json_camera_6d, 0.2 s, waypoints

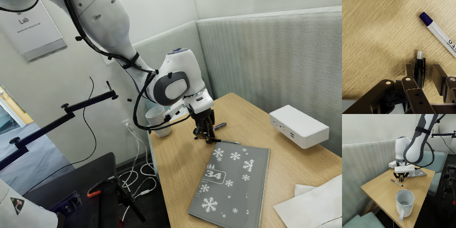R 149 90 686, 37 80 48, 50 -61 62, 30. Camera 472, -37 -79 -48
{"arm": {"position": [0.149, 0.090, 0.686], "rotation": [-0.785, -0.006, 0.619, 0.496, -0.605, 0.623], "gripper": 0.030}}

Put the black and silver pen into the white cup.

{"arm": {"position": [0.152, 0.095, 0.689], "rotation": [-0.788, -0.006, 0.616, 0.492, -0.607, 0.624], "gripper": 0.030}}
